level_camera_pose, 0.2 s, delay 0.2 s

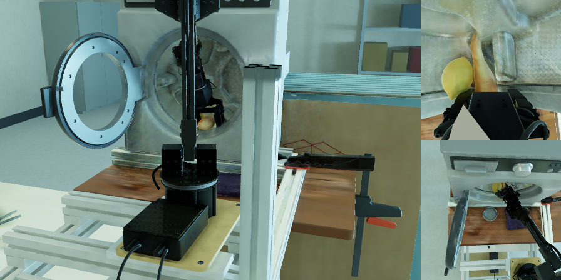R -5 263 1019, 26 93 26, 91 -14 -39, 47. Camera 392, 0 29 96, 100 0 0
R499566505526593526591486461047

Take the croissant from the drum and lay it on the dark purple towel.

R499566505526593527591486462000
